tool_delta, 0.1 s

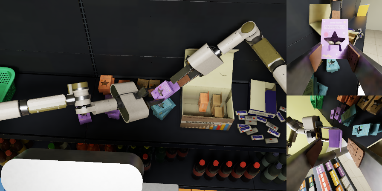R 129 831 627, -75 60 -28, 51 79 35, 56. L 52 882 598, 82 37 44, 44 10 -89, 45. Camera 1083, 0 83 56, 100 0 0

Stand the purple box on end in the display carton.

R500501503500500501495 L503501502500500500498
